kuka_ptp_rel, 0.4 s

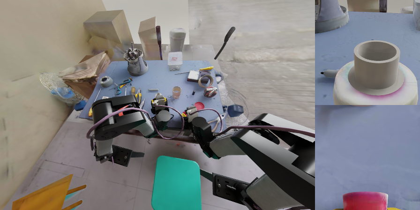R joints 45 115 25 62 14 7, 309 -58 15, 78 43 -46, 48 -87 0, 24. L joints -51 125 37 75 -70 -12, 352 119 78, 94 33 -7, 33 -94 0, 41. Camera 60 -2 568, 45 21 -87, 23 -97 -12

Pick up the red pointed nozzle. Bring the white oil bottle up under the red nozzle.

R: PTP_REL {A1 0.76, A2 -11.49, A3 2.92, A4 -18.32, A5 0.82, A6 4.70}
R: GRIP(11.4)
L: GRIP(27.4)
